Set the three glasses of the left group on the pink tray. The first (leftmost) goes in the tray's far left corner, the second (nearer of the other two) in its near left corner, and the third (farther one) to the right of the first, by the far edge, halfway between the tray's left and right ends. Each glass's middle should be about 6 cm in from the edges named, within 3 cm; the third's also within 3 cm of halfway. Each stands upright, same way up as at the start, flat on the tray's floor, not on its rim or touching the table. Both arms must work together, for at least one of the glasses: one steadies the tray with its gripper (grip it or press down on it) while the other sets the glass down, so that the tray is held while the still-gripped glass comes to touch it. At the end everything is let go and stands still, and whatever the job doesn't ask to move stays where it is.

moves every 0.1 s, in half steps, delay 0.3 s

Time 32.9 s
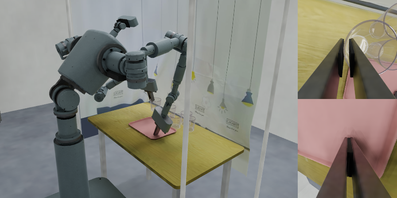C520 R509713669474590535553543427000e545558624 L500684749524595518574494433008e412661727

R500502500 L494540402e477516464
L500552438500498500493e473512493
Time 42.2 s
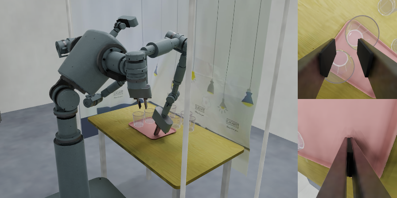C520 R510714670475590536553544427000e546559624 L494686720519594530594492466038e411664712

L596500569510528497500
L588498563508522496500
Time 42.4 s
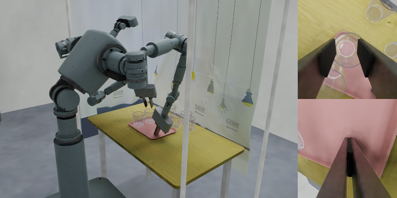C520 R510714670475590535553544427000e546558624 L505686727525592530589491454038e415661719

L575500557507516497500
R500500500 L557498541503510500500
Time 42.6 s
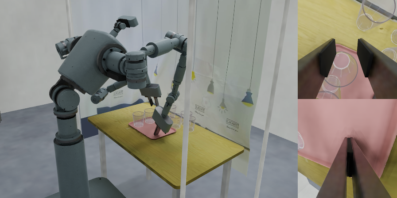C520 R510714670475590535553544427000e546558624 L512686732528591530584492447038e418659723

L541498529501506498500
L521498515
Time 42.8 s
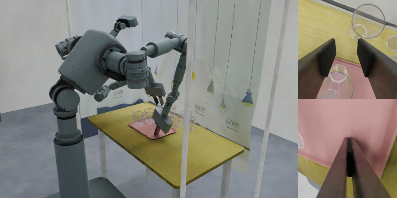C520 R510714670475590535553544427000e546558624 L521686738531590530580492441038e421656729

L504498505e504500491
Le502502487
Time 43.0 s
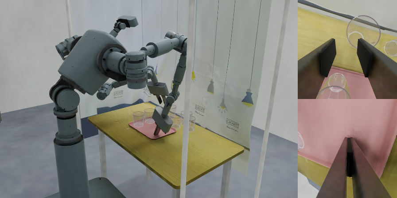C520 R510714670475590535553544427000e546558624 L528686742533590529578492437038e424653731

hold
hold
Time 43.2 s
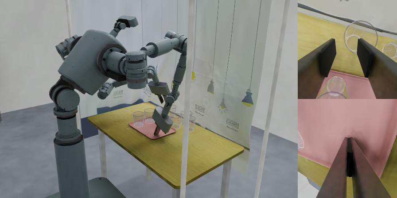C520 R510714670475590535553544427000e546558624 L528686744533589530577492437038e424653731

hold
hold
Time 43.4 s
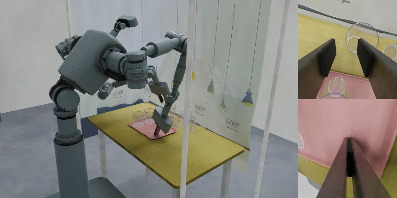C520 R510714670475590535553544427000e546558624 L528686744533589530577492437038e424653731

R500502500 L508520506500500503492
L516538512500500503492
L517548517
R500498500 L519552518
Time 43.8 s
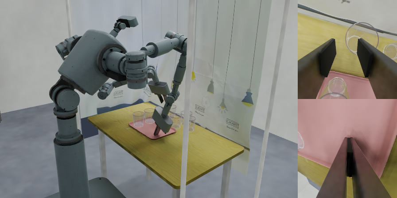C520 R510714670475590536553544427000e546558624 L529687744533590530577492437036e424653731

L512540514
L506526509e501504486
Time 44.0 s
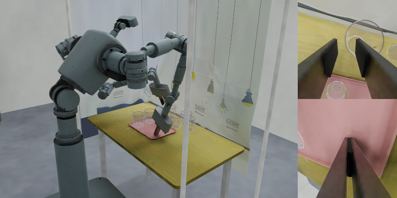C520 R510714670475590536553544427000e546559624 L531693745532590530577493437031e425653731

L504512505500498500469e501504486
L501504498500498500469
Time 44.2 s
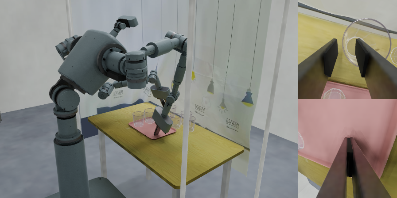C520 R510714670475590536553544427000e546559624 L532698746532590530577494437031e425653731

L500500500500500500486
L500500500500500500492
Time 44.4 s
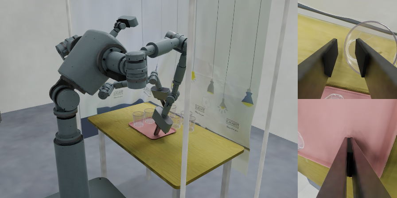C520 R510714670475590536553544427000e546559624 L533698748532590530578493437014e425653730

L500500500500500500492
L500500500500500500492
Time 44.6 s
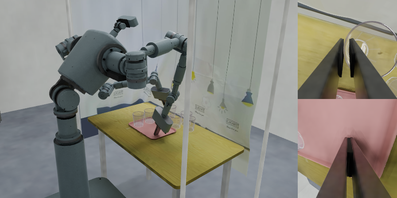C520 R510714670475590536553544427000e546558624 L533698748532590530578493438009e425653730

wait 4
L500486497
L497470493
L488456469500490500492
L479448448500478500492
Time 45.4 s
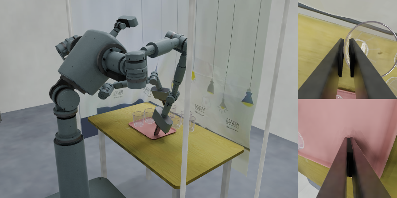C520 R510714670475590536553544427000e546558624 L533698748531590531578494438009e425653730

L466460414498466499492
L451476390500456497492
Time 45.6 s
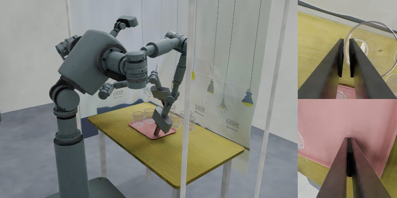C520 R510714670475590536553544427000e546558624 L531696746530590531579495439009e426653728

L442490379498452499492
L436498380500450500492e504502412
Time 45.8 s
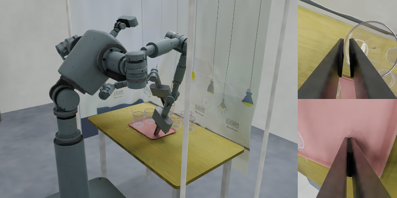C520 R510714670475590536553544427000e546558624 L527689738526590536587494452009e428653720

L434512386500454500492e500502438
L433520395500458500492
